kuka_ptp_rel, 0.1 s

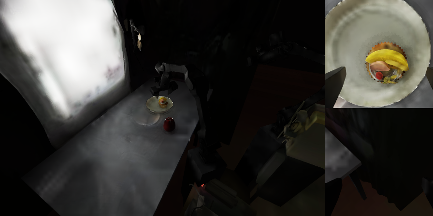R joints 0 69 75 -45 1 0, 349 -252 295, 77 -1 -63, -1 -100 0, 86. L joints 9 119 102 -56 0 -2, 462 324 104, 28 4 -96, 18 -98 1, 86. Camera -319 601 645, 74 -26 -62, -33 -94 0

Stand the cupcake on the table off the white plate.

R: GRIP(86.0)
L: PTP_REL {A1 0.04, A2 0.21, A3 -0.50, A4 0.70, A5 0.25, A6 1.09}
